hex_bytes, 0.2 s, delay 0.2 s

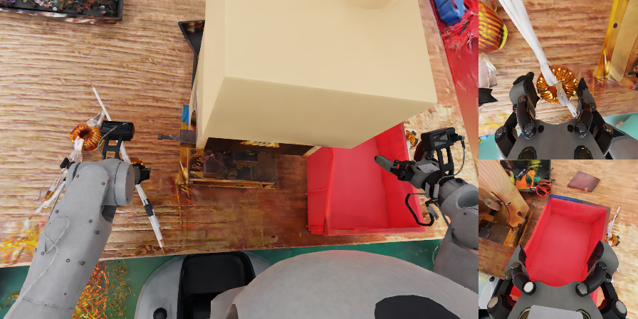R 536 630 229, -24 60 77, 96 0 29, 121. L -102 813 187, 7 94 33, 100 -7 0, 76. Camera 880, 21 94 27, 98 -22 0

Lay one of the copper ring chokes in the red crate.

8008008008008008000006F686A7758AC81D6BCB50
